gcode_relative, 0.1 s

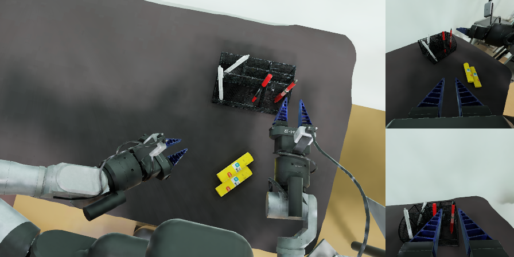R 488 -207 159, 99 13 -8, 12 -98 -17, 41. L 305 64 160, 58 -66 -48, -70 -71 13, 29. Camera 191 5 1278, 15 3 -99, 22 -98 0

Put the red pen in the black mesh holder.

T1 G91 G1 X0.4 Y0.0 Z-0.2 A0.0 B0.0 C0.0 S41.6
T2 G91 G1 X0.0 Y0.0 Z0.0 A0.0 B0.0 C0.0 S29.6
